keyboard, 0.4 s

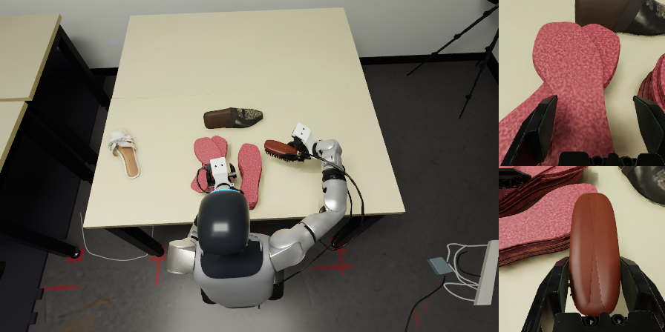R 119 883 514, -74 58 33, 41 1 91, 43. L -117 934 474, -18 44 88, 98 0 20, 69. Camera 1031, -1 89 46, 100 1 0

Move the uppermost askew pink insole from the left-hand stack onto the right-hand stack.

R> d1 x43 L> a11 f10 w2 q2
